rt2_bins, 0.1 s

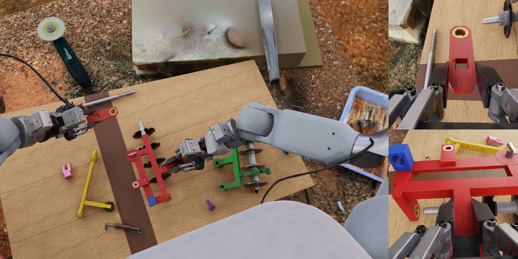R 335 10 203, 0 87 -50, 100 0 0, 18. L 541 145 240, 22 -64 -73, -96 -3 -27, 28. Camera 101 9 1213, 30 -11 -95, -35 -94 0

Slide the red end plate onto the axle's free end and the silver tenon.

0 128 128 128 128 128 128 255 127 122 129 145 118 111 255
